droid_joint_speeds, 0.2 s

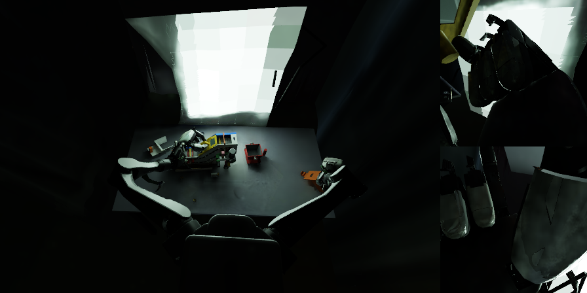R joints -77 -33 61 -106 -32 92, 383 -503 102, 7 10 -99, -82 57 -1, 88, tips 26 128 75, 26 14 83, 27 73 8, 43 70 -3, 56 69 -17. L joints 46 -50 56 -38 -45 36, 478 155 177, 22 -95 -23, 97 22 3, 17, tips 27 -90 78, 28 -46 80, 22 -72 16, 38 -71 6, 54 -70 -5. Camera -198 31 1221, 54 4 -84, 9 -100 2

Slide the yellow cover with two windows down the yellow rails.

[0.00, 0.00, 0.00, 0.00, 0.00, 0.00, 0.03, 0.000, 0.000, 0.000, 0.000, 0.000, 0.000, 0.000, 0.000, 0.000, 0.000, 0.000, 0.000, 0.000, 0.000, 0.000, 0.06, -0.01, 0.02, 0.01, -0.05, -0.04, 1.00, 0.000, 0.000, 0.000, 0.000, 0.000, 0.000, 0.000, 0.000, 0.000, 0.000, 0.000, 0.000, 0.000, 0.000, 0.000]
